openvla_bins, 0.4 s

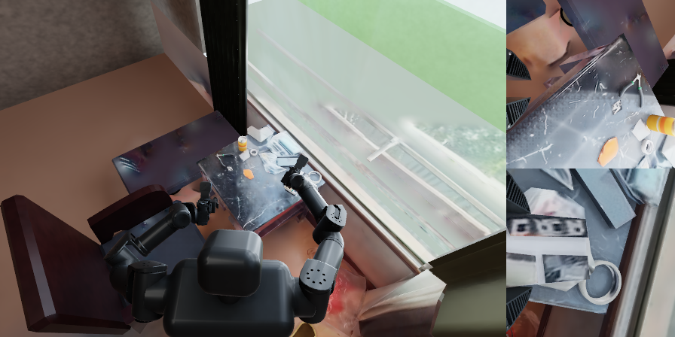R 242 71 1469, 27 14 95, 80 51 -30, 76. L -212 160 1343, 2 -12 99, 100 8 -1, 19. Camera 1354, 3 -54 -84

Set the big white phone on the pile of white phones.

129 130 132 128 129 130 178 128 128 128 128 128 128 51
